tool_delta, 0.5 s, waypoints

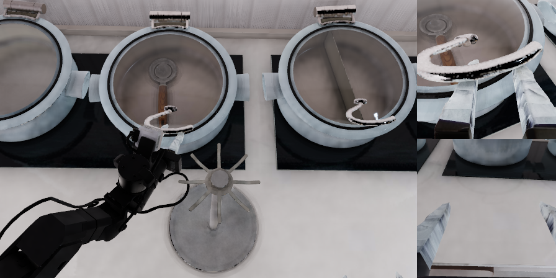R 321 803 8, 2 15 99, 100 -3 -2, 101. L -79 788 327, 38 27 88, 92 -8 -37, 34. Camera 945, 0 93 37, 100 0 0

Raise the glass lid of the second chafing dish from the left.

R500500500 L629489509500507498499
